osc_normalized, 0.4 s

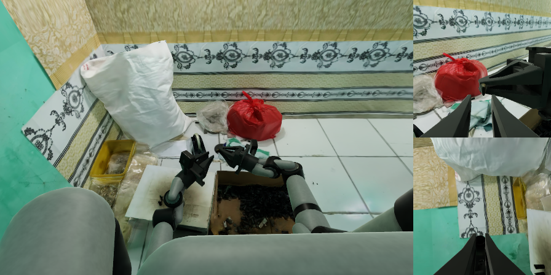R 552 6 257, 55 84 3, -8 9 -99, 9. L 517 52 264, 71 -70 12, -70 -71 -4, 20. Base. Camera 62 60 818, 70 0 -71, -1 -100 -1

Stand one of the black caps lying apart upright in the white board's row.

[0.003, 0.002, 0.015, 0.015, -0.003, 0.002, 0.94, 0.004, -0.020, 0.004, -0.002, -0.002, -0.006, 0.53, 0.000, 0.000, 0.000]
